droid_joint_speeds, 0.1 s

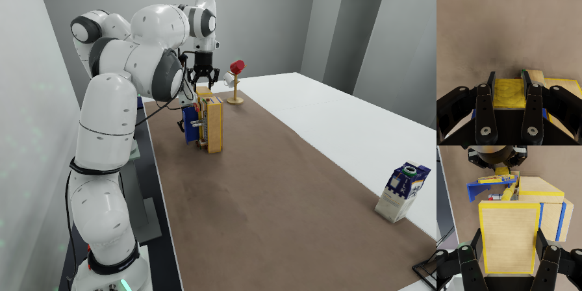R joints 14 21 44 -75 -11 89 -33, 407 73 307, -8 0 -100, 100 -1 -8, 64. L joints 4 -12 -39 -152 -48 145 -85, 365 147 37, 0 -37 -93, 100 4 -2, 39. Camera 146 -903 647, 28 80 -53, 95 -33 0

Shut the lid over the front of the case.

[0.00, 0.04, 0.03, 0.05, -0.04, -0.02, 0.03, 0.73, 0.00, 0.00, 0.00, 0.00, 0.00, 0.00, -0.01, 1.00]
